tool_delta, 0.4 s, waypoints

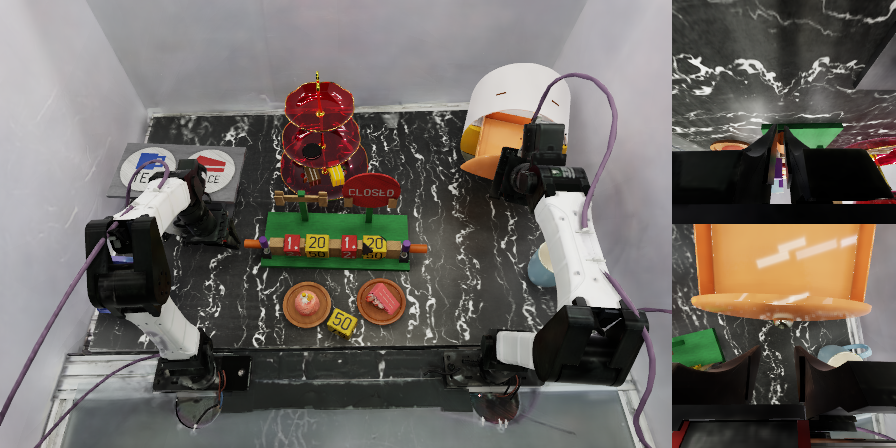R 346 741 509, 18 75 63, 96 1 -28, 44. L -267 891 475, 9 100 2, 2 -2 100, 5. Camera 940, -2 86 51, 100 2 0

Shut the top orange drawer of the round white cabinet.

R517506499497508500499 L500500500500500500499
